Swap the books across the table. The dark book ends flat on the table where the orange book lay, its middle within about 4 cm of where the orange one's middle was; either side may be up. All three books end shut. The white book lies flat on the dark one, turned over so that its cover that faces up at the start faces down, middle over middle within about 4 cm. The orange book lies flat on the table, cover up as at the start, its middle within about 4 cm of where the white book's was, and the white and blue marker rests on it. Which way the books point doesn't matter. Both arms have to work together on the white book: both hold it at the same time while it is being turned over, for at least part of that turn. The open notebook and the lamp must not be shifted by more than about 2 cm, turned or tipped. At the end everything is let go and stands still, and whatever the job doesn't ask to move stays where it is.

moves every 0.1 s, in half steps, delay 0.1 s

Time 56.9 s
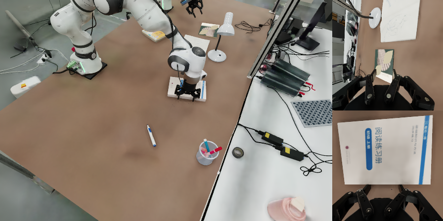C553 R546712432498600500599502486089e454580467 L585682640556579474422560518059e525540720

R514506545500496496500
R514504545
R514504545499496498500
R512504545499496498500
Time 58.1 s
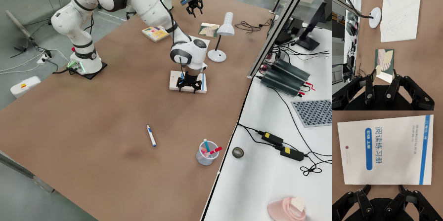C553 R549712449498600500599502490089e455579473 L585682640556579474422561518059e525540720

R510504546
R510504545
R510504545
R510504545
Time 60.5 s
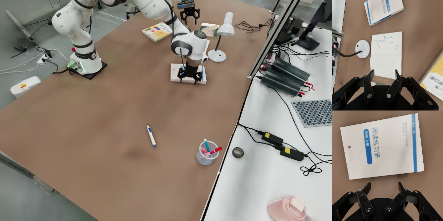C553 R551706463499600505598502480089e453575476 L562676586525594477408531526072e526547694

R507476505534550505480 L503538379497496515507
R512476505534550505490 L505540378496496513507
R516476505533550508481 L506542380496496513508
R519474506533550508490 L505542378494494514500
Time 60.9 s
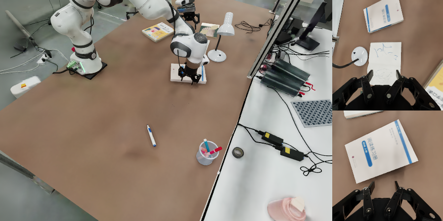C553 R549702463499598519590509458069e451574472 L559678572518595476406524524079e529552685

R521474505534550509481 L505544378492494515500
R522476504534550509490 L506546377492492515500
R524476503535550511481 L509548378490492516505
R526478502536550513490 L509550378490492516505
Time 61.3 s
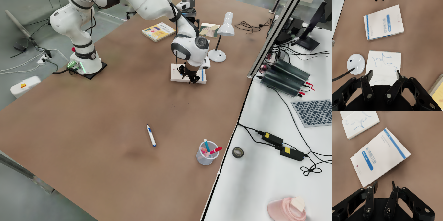C553 R548698463499595532577521439049e450574469 L556681558512596473404518520081e532559676

R529480503536548513481 L512552379490492516507
R530484502537548515490 L512554379488490515500
R532486501537548515481 L513558381488490515500
R534488500536546517490 L513560381486490516500
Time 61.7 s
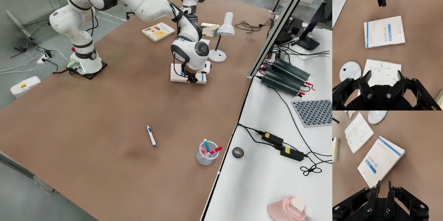C553 R547693462500590544558536427030e449574465 L554685544506595469402512515088e535568668

R535488498537546519480 L514566383486488516500
R537486497536542517490 L516568388486488516500
R539492498529532512491 L521560410489490513500
R538498496525528509490 L522562425489492510500
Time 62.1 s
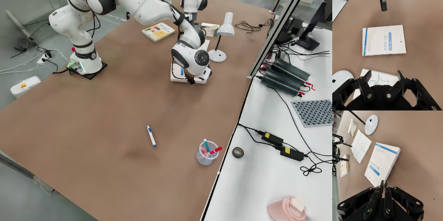C553 R547690462500583556537552423010e449577462 L552690531501593464401505511088e537578661

R538504499525526509490 L523562441488492508500
R537506501524524508490 L523560448490492507500
R536508500523522506500 L523556452490492507500
R537508497519518502500 L523548461492494506500
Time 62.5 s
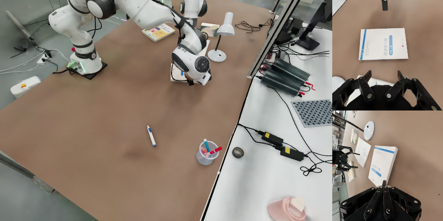C553 R547690461500578562524560424000e449580459 L552696525499592462400502508088e538586656

R536512500522522509500 L524538467493494504500
R536516500527528513500 L523530475493496504500
R536516500526526511500 L525524478494496501500
R537522497525524509500 L524522481494496501500
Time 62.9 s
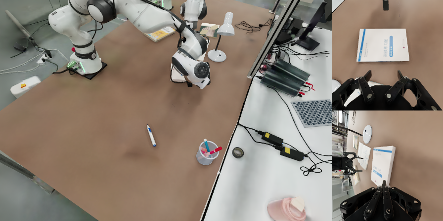C553 R547691461500574567512567426000e450583457 L552698522498592461400501507088e539590655

R535524498523522510500 L523524484494496501500
R536522500523522510500 L520524487
R537520501522520507500 L515522490
R536514500517516502500 L507512492
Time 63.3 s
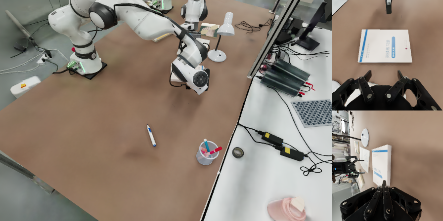C553 R547693461500569572499572431000e451588454 L555700521498591459400500506088e540592654

R536508500512510498500 L500502496
R534504500511508494500 L496494497
R534500500510506493500 L496492502
R532500501510506493500 L498494505
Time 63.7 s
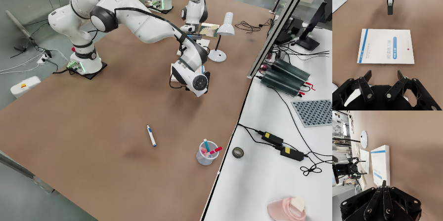C553 R548695461501567574495574433000e452591453 L555702520497590457400499505088e541595654

R527504500508504494500 L499496507
R521506496504502495500 L500498509
R513504495 L500498509
R507500496 L500498509
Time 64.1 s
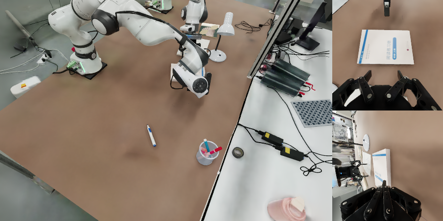C553 R551695461504564576495577436000e453594453 L555701519497590457400499505088e541595654

R502496499 L500498509
R498494501 L500498509
R496496502 L500498509
R495498503 L502500508
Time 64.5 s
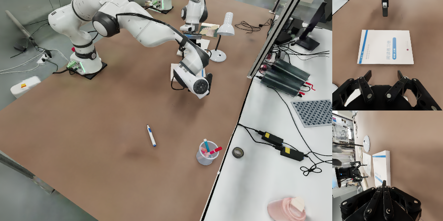C553 R552695461505564577496577436000e453595452 L555701519497590457400500506088e541594654

R494498501 L501500506
R494498501 L502502504
R494498501
R494498501
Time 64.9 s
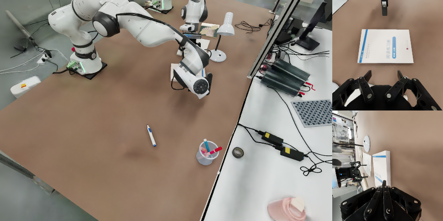C553 R552695461505564577496577436000e453595453 L555701520498591458400500506088e541593654

R494498501
R494498501
R494498501
R492520502 L501514497
R493544504 L500528496
R495562503 L500540496
